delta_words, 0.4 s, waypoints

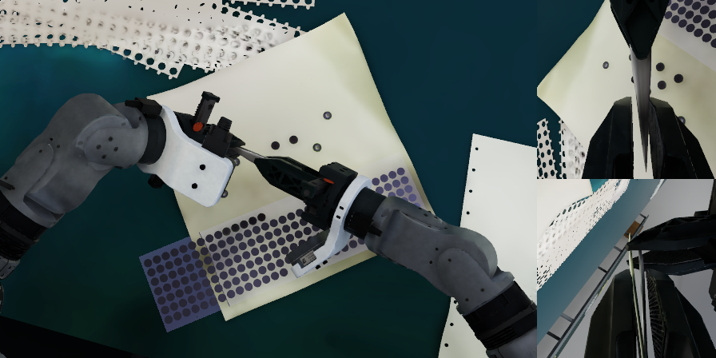R 7 722 156, -83 26 48, -44 -84 -30, 7. L -26 724 170, 70 71 9, -39 48 -79, 7. Camera 858, 1 98 19, 100 -1 0

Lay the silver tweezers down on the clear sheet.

R right 1 down 1 tipnear 1 cw 1 close 7 L right 0 open 23
